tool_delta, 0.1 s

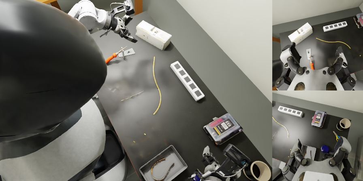R 321 701 17, 53 64 56, 73 1 -69, 118. L -11 680 611, 79 59 18, 24 -4 -97, 119. Camera 970, 0 92 39, 100 0 0

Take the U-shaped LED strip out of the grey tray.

R471484493505490491481 L474496499502501499489
